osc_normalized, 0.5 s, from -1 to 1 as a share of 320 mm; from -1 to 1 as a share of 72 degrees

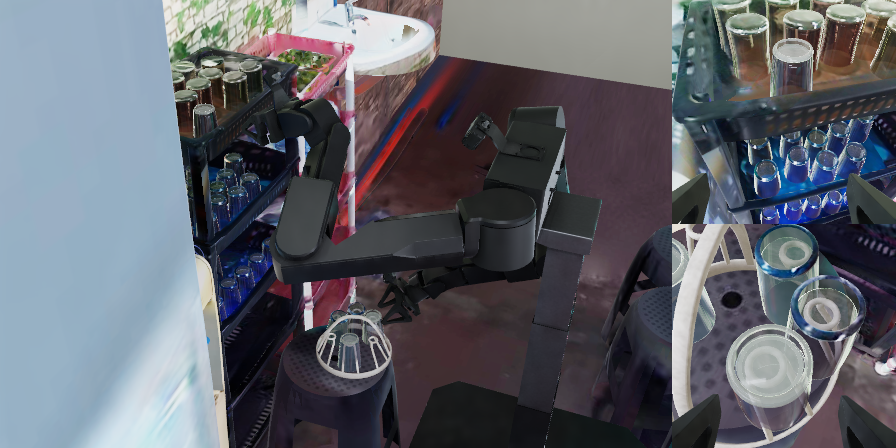R 324 -152 -263, 69 33 -64, 45 -89 3, 62. L 550 67 365, 89 -27 -38, -29 -96 0, 71. Camera -167 1402 1137, 31 -76 -56, -93 -38 0

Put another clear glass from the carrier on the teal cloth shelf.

[0.045, 0.019, -0.022, 0.000, 0.000, 0.000, -0.24, 0.000, 0.000, 0.000, 0.000, 0.000, 0.000, -0.44]
